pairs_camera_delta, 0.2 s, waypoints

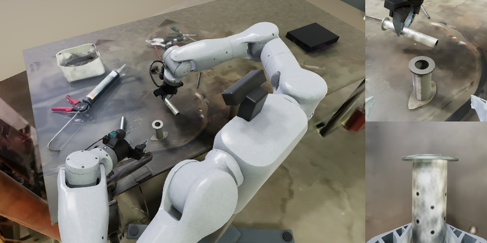R -80 -101 1053, -24 49 84, 79 -40 46, 23. L -160 60 800, 38 -31 87, 90 36 -26, 75. Camera 840, 0 -61 -80

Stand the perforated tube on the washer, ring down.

R: position x=+3 y=-2 z=-21 rotation rx=+3.0 ry=-14.7 rz=-9.4 grip=-12 | L: rotation rx=+0.0 ry=+0.0 rz=+0.0 grip=-1
